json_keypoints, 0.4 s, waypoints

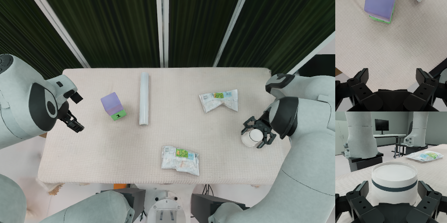R 348 -349 39, -75 64 -17, 65 76 0, 85. L 310 390 248, 0 0 -100, -64 -77 1, 85. Camera 123 34 872, 38 2 -93, 8 -100 1
{"right": {"points": [437.8, -426.1, 59.5, 314.0, -388.7, 39.1, 382.4, -309.1, 39.4]}, "left": {"points": [310.6, 390.0, 367.7, 276.5, 349.4, 248.0, 343.7, 429.7, 247.4]}}

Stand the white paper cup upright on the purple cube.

{"right": {"points": [437.2, -424.7, 60.9, 320.9, -378.7, 40.2, 374.4, -316.5, 40.2]}, "left": {"points": [310.6, 390.2, 367.5, 276.4, 349.7, 247.8, 343.6, 429.9, 247.2]}}
